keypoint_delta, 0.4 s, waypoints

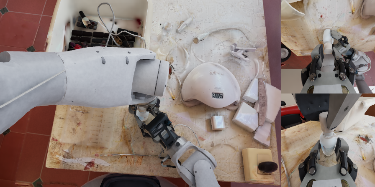R 3 803 208, -67 11 73, 74 0 68, 47. L 5 732 204, 0 100 0, 99 0 -15, 28. Camera 853, 0 95 32, 100 0 0

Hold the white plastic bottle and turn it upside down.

R500500500533500530467500470 L500512500472499504527499496
